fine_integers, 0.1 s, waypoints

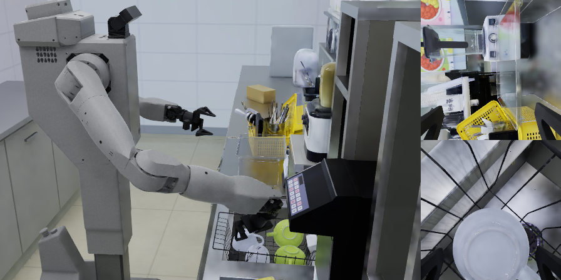R 578 -243 17, -36 40 -84, 77 63 -4, 89. L 416 365 230, 90 -41 -14, -13 5 -99, 89. Base. Head 0 55. Camera 538 -1716 915, -6 94 -34, 100 6 0
57842,-24259,1669,-11262,-23420,-2818,8942,41631,36530,23045,-10732,16342,-14295,8921,0,0,0,0,9572

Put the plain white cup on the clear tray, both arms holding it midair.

57935,-24054,1493,-11241,-23470,-2862,8942,41649,36513,22972,-10698,16460,-14239,8921,-41,0,-1,0,9572
